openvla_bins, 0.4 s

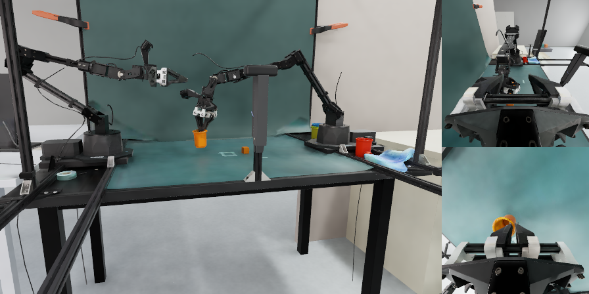R -76 -65 1171, -23 96 16, 31 -9 95, 4. L -142 -246 1059, 97 3 24, 23 19 -96, 65. Camera 271, 0 -98 -21

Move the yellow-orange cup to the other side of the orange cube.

128 125 128 129 129 128 0 128 128 128 128 128 128 255
